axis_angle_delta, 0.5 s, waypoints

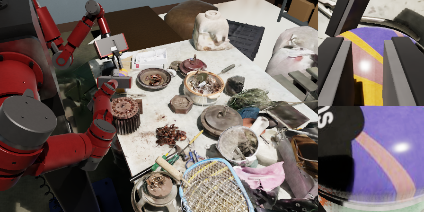R 357 203 88, 35 80 -48, 91 -41 -3, 77. L 374 234 137, 9 -64 -77, -99 -14 0, 12. Camera 131 -800 849, 30 67 -68, 91 -41 0

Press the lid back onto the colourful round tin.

right position: 0.0 0.0 0.0; rotation: 0.94 -0.34 0.01 0.1; gripper: 7.8
left position: 0.0 0.0 -0.7; gripper: 1.1
